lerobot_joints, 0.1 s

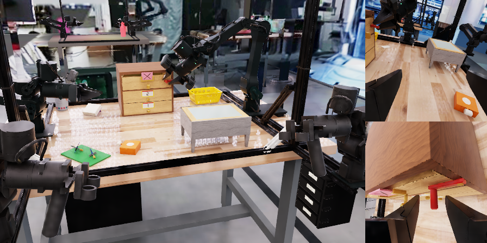R joints 1 83 52 -16 37 92, 106 -91 161, 60 53 -60, -4 -73 -69, 29. L joints -17 11 1 4 -7 -13, -51 213 168, -16 -98 -11, -97 14 22, 80. Camera -1255 228 503, 90 -26 -36, -27 -96 0
{"right_j1.pos": 0.6, "right_j2.pos": 83.1, "right_j3.pos": 51.6, "right_j4.pos": -16.3, "right_j5.pos": 36.5, "right_j6.pos": 92.2, "right_grip.pos": 36, "left_j1.pos": -16.7, "left_j2.pos": 10.5, "left_j3.pos": 0.8, "left_j4.pos": 3.9, "left_j5.pos": -7.5, "left_j6.pos": -13.1, "left_grip.pos": 100}

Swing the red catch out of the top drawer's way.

{"right_j1.pos": -0.4, "right_j2.pos": 83.6, "right_j3.pos": 48.0, "right_j4.pos": -11.8, "right_j5.pos": 36.0, "right_j6.pos": 90.9, "right_grip.pos": 35, "left_j1.pos": -16.7, "left_j2.pos": 10.5, "left_j3.pos": 0.8, "left_j4.pos": 3.9, "left_j5.pos": -7.5, "left_j6.pos": -13.1, "left_grip.pos": 100}
